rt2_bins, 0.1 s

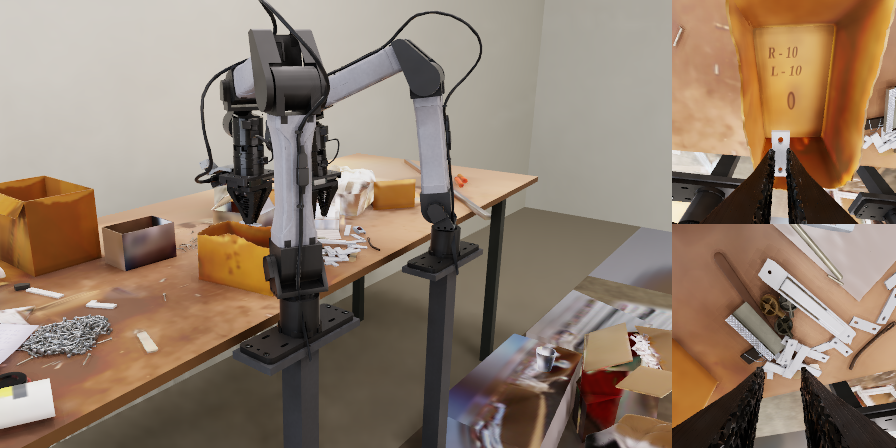R 260 -115 95, -6 -3 -100, -24 -97 5, 32. L 243 103 135, 0 2 -100, 14 -99 -2, 12. Camera -580 854 454, 60 -74 -29, -78 -63 0

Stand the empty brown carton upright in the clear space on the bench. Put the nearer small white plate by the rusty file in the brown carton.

0 128 117 125 129 128 123 166 129 126 120 127 128 129 237
